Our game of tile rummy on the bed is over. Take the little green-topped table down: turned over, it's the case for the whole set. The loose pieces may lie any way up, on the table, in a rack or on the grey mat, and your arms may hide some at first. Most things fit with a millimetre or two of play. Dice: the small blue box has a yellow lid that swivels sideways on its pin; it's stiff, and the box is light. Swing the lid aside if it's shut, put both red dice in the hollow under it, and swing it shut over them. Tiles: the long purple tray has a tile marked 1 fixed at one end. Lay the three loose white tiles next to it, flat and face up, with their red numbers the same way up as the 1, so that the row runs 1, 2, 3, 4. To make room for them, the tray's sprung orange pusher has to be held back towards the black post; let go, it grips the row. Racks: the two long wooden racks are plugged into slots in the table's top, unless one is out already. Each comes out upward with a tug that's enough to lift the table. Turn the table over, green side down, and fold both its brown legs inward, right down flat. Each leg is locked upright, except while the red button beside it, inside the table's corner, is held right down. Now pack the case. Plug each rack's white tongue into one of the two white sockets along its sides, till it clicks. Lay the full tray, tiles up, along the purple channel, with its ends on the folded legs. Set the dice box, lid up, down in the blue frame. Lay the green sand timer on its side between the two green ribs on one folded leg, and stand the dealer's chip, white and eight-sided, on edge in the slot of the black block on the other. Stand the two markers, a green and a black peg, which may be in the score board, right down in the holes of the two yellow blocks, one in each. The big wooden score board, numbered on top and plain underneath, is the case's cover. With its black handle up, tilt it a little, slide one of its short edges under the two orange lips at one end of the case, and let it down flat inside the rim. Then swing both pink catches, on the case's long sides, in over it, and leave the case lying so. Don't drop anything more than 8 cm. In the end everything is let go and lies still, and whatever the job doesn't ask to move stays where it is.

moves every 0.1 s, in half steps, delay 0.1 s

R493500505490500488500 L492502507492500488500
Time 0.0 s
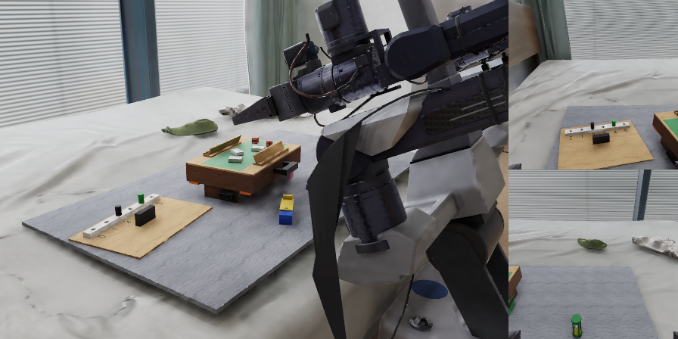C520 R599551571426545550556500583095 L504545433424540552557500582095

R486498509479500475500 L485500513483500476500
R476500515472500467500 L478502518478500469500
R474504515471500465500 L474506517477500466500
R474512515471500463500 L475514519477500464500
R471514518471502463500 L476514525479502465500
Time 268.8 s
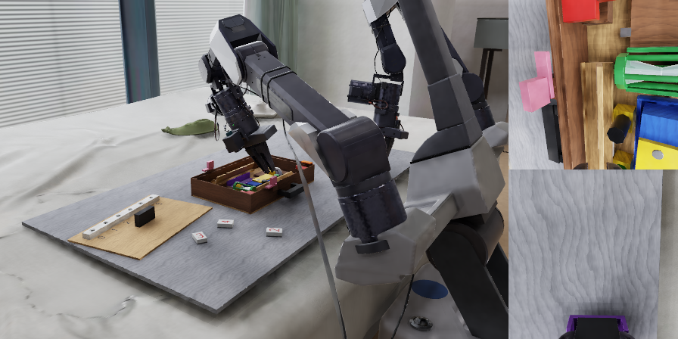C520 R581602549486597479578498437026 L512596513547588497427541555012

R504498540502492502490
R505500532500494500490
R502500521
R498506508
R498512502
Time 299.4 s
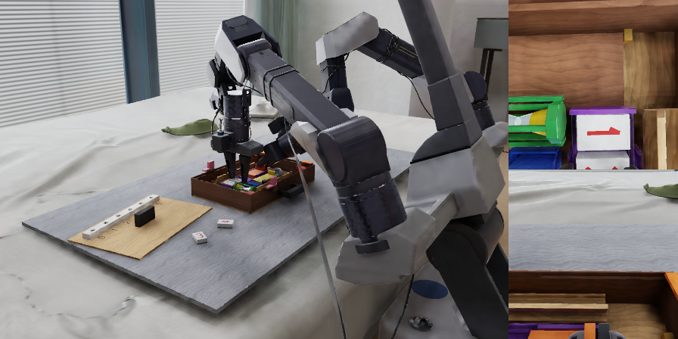C520 R507600539437561548560500580016 L493604519500600500420500560029

L491502496
L493500492
L495500493
L495500493
L497500497
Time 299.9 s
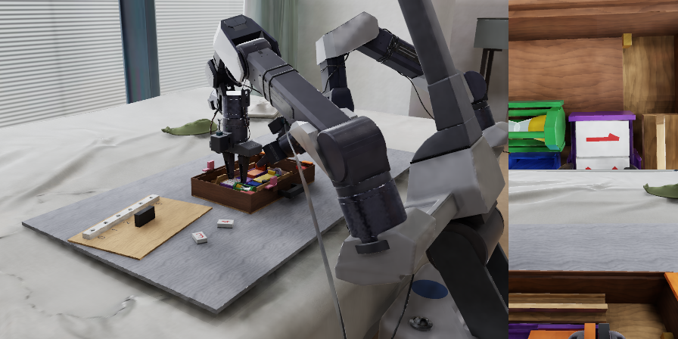C520 R507600539437561548560500580016 L493604518501600500420501561029

L497502497
L497502497
L497500497
L497500497
L497500497
L497500497
L497502497
L497502497
L497500497
L497500497
L498500500
L500498500
L500498500500500502514
L500500500500500502506
hold
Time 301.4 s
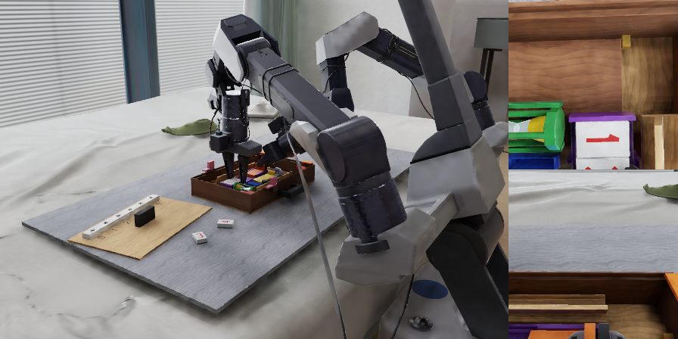C520 R507600539437561548560500580016 L493604518500600500420500561033

hold
hold
hold
hold
L500488500
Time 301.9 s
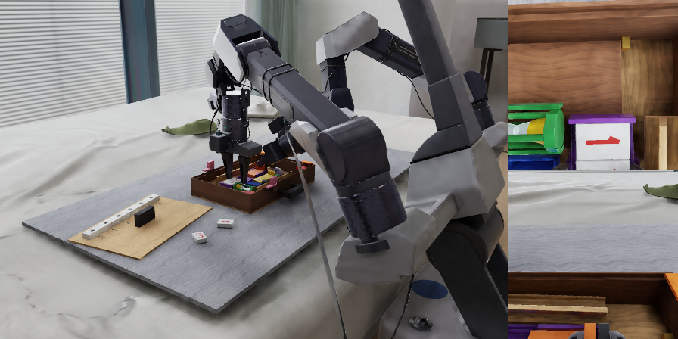C520 R507600539437561548560500580016 L492604518500600500420500561035

L502478500
L502458500
L499440504
L493434478504508499512
L488440450505516497512
L483460427503514497507
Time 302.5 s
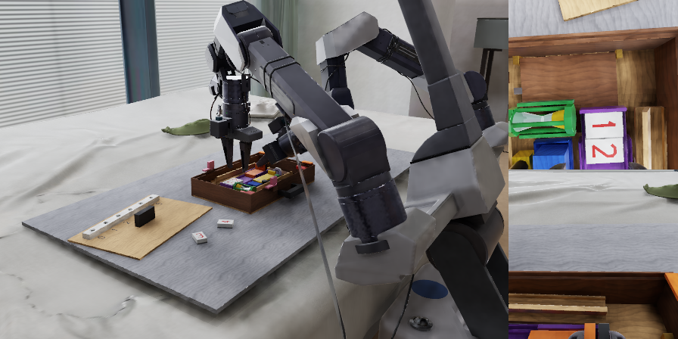C520 R507600539437561548560500580016 L493595516501600500424501565042

L475476425504510499500
L479488428502510498500
L483492427503510497500
L482492424503510497500
L481492426502508498500
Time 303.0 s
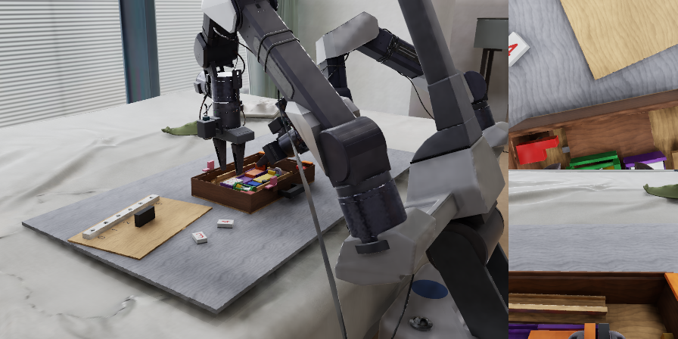C520 R507600539437561548560500580016 L490592498504600502433502574046

L480490430504508499500
L483494427503510497500
L483496429500510498500
L482494431502510498500
L483494427502510498500
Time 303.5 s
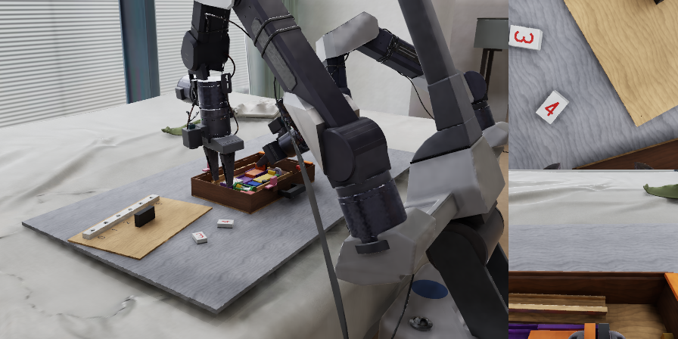C520 R507600539437561548560500580016 L487591482507600503442502582046

L483496429502508498500
L483496429502508498500
L484498431502508498500
L485498437500506498500
L489498457500504498500
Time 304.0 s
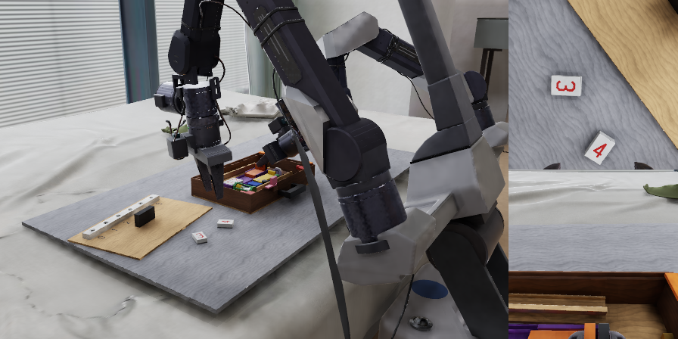C520 R507600539437561548560500580016 L484591465510599504452501588046

L492508470500502500500
L495516476502504500500
L496520479
L496518481500502498500
L497516485
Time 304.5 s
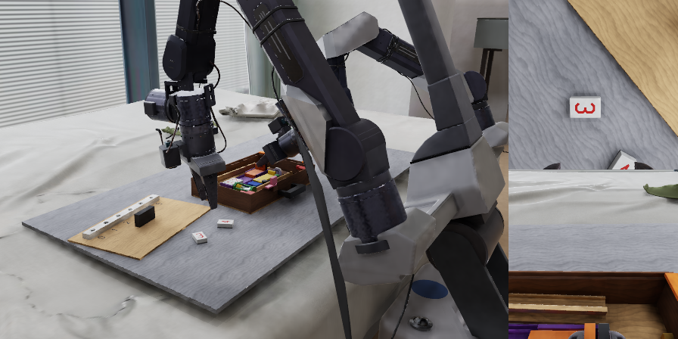C520 R507600539437561548560500580016 L482593459510599505456499590046

L499514485498502498500
L499512487
L499514485500502498500
L499512487
L500508490
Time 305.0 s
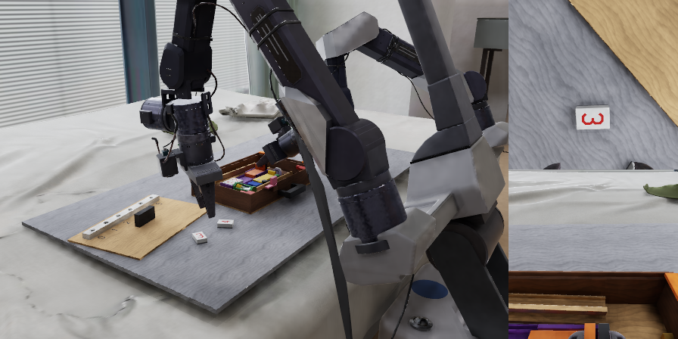C520 R507600539437561548560500580016 L481596457511599505458500591046

L499504496
hold
hold
hold
hold
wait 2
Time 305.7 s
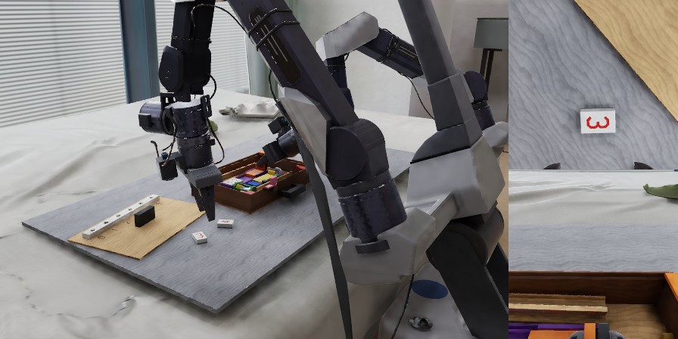C520 R507600539437561548560500580016 L481597456511599505458500591046

hold
L491526494
L480554488500498498500
L487558485
L498548489
L502528498
L502516498
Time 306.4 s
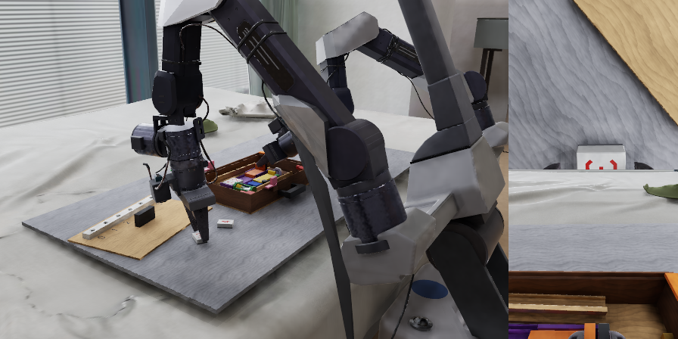C520 R507600539437561548560500580016 L479607454512599506457500590046

L502508498500500500460
L504504499498500500460
L502500500498500500468
L502500500500500500472
L502500500500500500472
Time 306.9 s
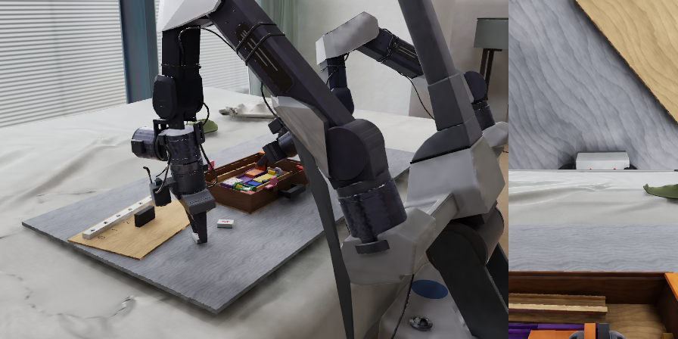C520 R507600539437561548560500580016 L478608454512599506457500590029

L502500500500500500472
L502480500
L502460500
L502426509500496500490
L499402516502490502490
L500424545503488505490
L509456570503488505490
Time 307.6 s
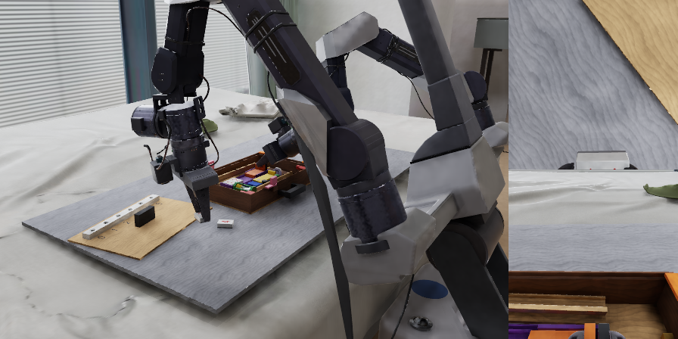C520 R507600539437561548560500580016 L480595455513599505452502588029

L519480572502492500490
L522490570500494498490
L521498572500492500490
L521502572500492500490
L524502571500494498490
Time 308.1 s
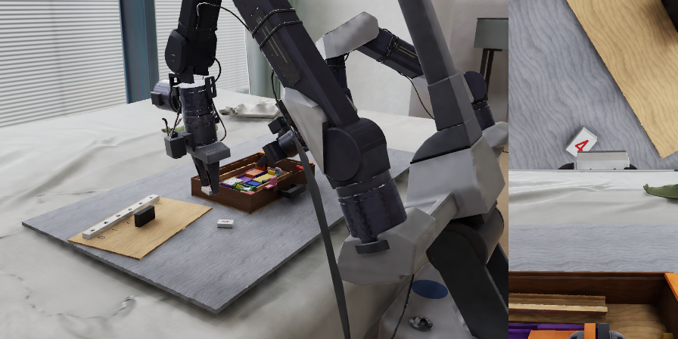C520 R507600539437561548560500580016 L483591472510599507442500582029

L523500573500492500490
L524502571500492500490
L525502573500492498490
L523502573500492498490
L524502571500492500490
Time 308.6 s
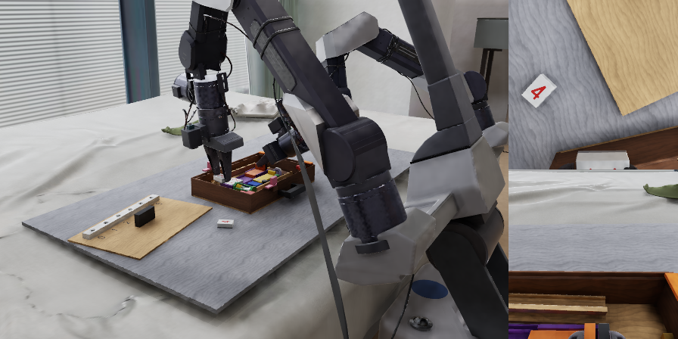C520 R507600539437561548560500580016 L487591489510599509434500575029

L524502571498492500490
L525502573498492500490
L523504573500492500490
L526506571500492498490
L526504571500490500490
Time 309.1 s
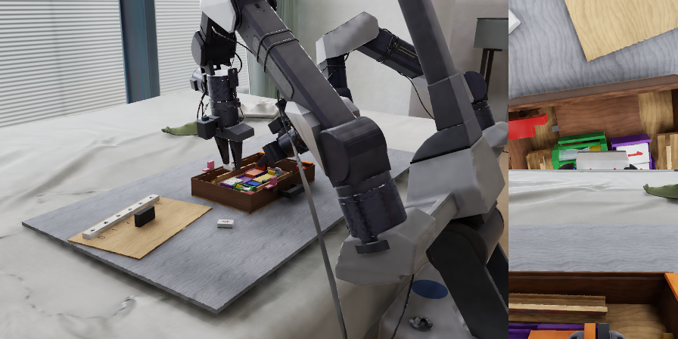C520 R507600539437561548560500580016 L491591506509599510427500569029

L524504569500490500490
L520504541
L514516530498498500490
L511522525496494499490
L512524531
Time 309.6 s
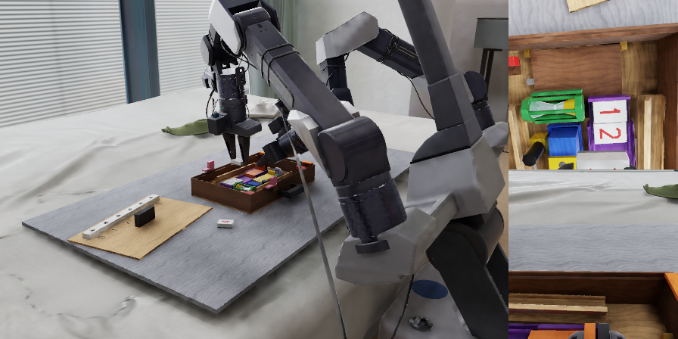C520 R507600539437561548560500580016 L494592518508599510422500563029

L513522523498496500490
L512518519
L511512515500498500490
L506506510
L505506505
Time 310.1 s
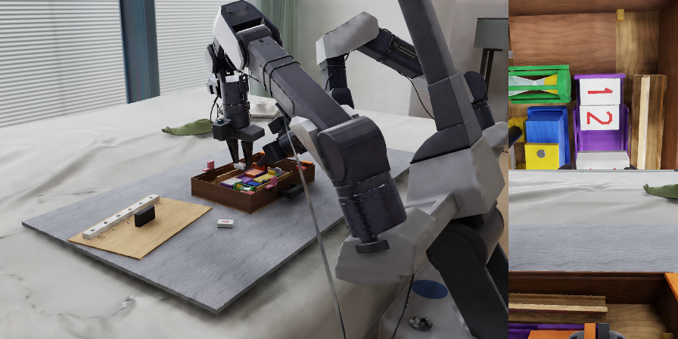C520 R507600539437561548560500580016 L496596523508599510420500560029

L503510503
L504514501
L502516500
L502510498
L502504498
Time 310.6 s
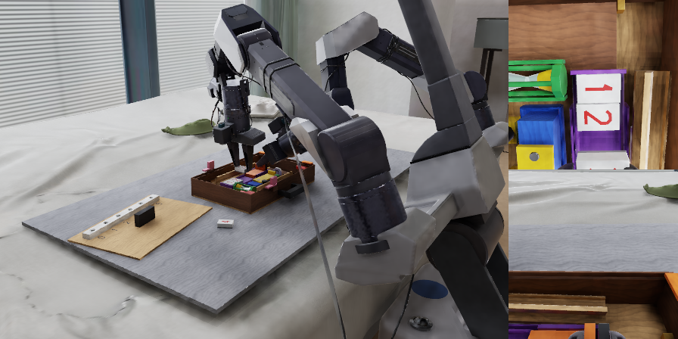C520 R507600539437561548560500580016 L496598524508599511420500560029

hold
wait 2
L498502498
L497504495
L497506495
L497506497
